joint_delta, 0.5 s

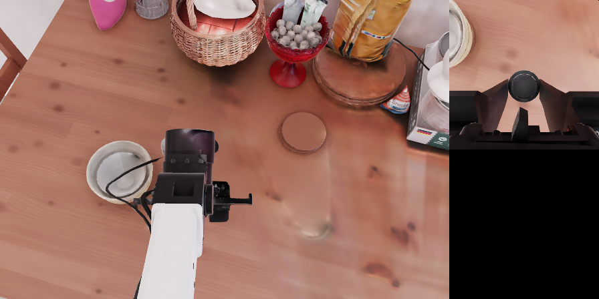R joints 13 97 67 -41 0 -1, 363 87 99, 32 8 -94, 23 -97 0, 36. Camera 139 -14 766, 44 10 -89, 23 -97 0

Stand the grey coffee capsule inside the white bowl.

R583562627434506514490
